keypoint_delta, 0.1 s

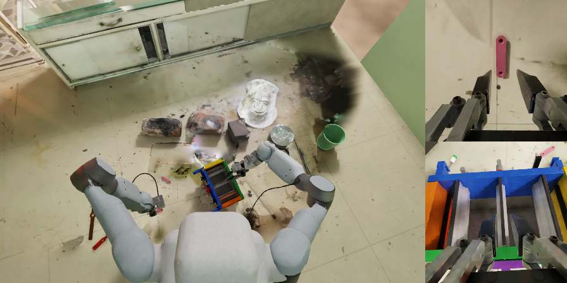R 109 1328 356, -63 71 -30, -42 0 91, 19. L -319 1448 189, 0 100 0, 34 0 -94, 32. Camera 1509, 2 91 41, 100 -2 0

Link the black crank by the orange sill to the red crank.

R500500500502500496498500504 L501508502502500496499500504
